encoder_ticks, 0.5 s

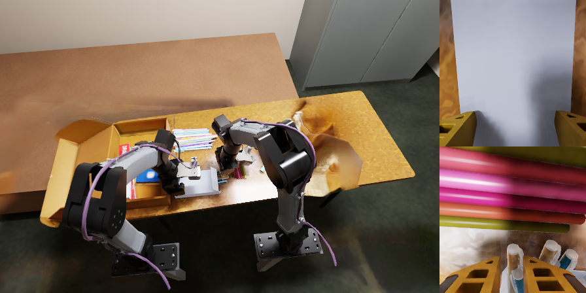R joints 26 110 67 -44 -13 104, 292 -49 21, -6 23 -97, -98 -20 1, 14. L joints -16 93 49 -42 18 73, 245 105 41, -1 -31 -95, -100 1 1, 60. Camera -128 -14 854, 53 -3 -85, -10 -99 -2
2338,3302,2810,1546,1895,3231,14,1860,3103,2608,1575,2248,2878,60

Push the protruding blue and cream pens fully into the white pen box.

2338,3310,2801,1561,1894,3230,0,1861,3102,2599,1579,2241,2878,60
